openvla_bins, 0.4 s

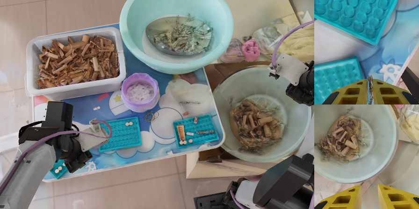R 365 -43 728, 12 8 99, 57 -82 -1, 17. L -214 144 815, 13 28 95, 58 75 -31, 5. Camera 857, 0 -38 -92

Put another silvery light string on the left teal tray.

128 128 128 128 128 128 50 120 123 137 128 128 127 0
